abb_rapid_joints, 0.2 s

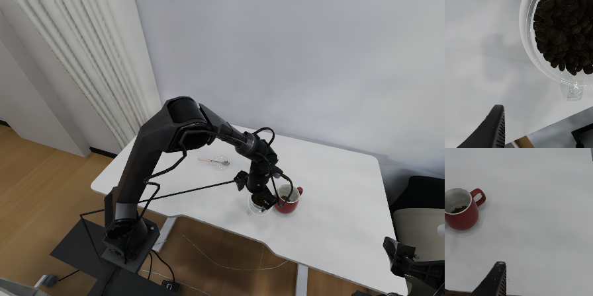R joints 4 3 -27 -1 69 1, 98 -301 351, 75 5 -66, 7 -100 0, 100. L joints -47 124 -74 2 45 -21, 249 23 120, -2 1 -100, -49 -87 0, 100. Camera -136 10 756, 66 22 -72, 31 -95 0
T_ROB_R: MoveAbsJ [3.5,3.2,-26.9,-0.6,69.0,1.2], vmax, fine, tool0;
T_ROB_R: g_MoveTo 99.8;
T_ROB_L: MoveAbsJ [-46.8,124.3,-73.7,2.4,45.0,-21.2], vmax, fine, tool0;
T_ROB_L: g_MoveTo 99.8;

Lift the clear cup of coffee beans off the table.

T_ROB_L: MoveAbsJ [-46.8,124.5,-73.8,2.5,44.8,-21.2], vmax, fine, tool0;
